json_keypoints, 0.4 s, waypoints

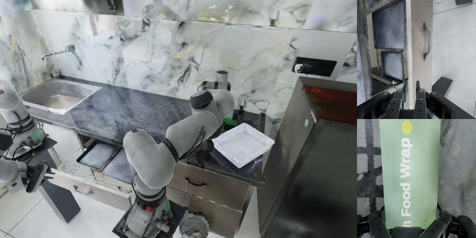R 796 -465 27, 7 2 -100, 98 17 7, 86. L -118 88 49, 57 8 -82, -81 -11 -57, 20. Camera -370 -802 896, 70 39 -60, 48 -87 -1
{"right": {"points": [787.3, -467.4, 147.1, 743.6, -474.4, 23.6, 847.9, -456.6, 31.2]}, "left": {"points": [-185.5, 77.7, 147.8, -134.0, 85.5, 37.8, -101.2, 89.8, 60.8]}}

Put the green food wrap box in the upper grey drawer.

{"right": {"points": [774.6, -458.1, 187.2, 750.5, -462.9, 65.1, 815.8, -451.6, 69.9]}, "left": {"points": [-185.5, 77.7, 147.8, -134.0, 85.5, 37.8, -101.2, 89.8, 60.9]}}
